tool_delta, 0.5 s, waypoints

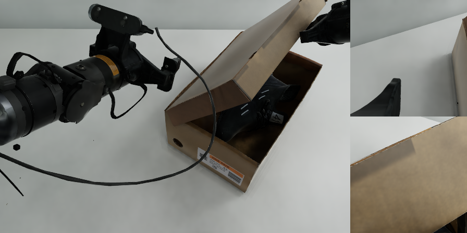R 270 352 487, -30 66 69, 92 -1 40, 0. L -38 356 415, 42 41 80, 88 0 -47, 100. Camera 581, 2 79 61, 100 -2 0

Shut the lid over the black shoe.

R432515516501486498500 L494523527496478502492
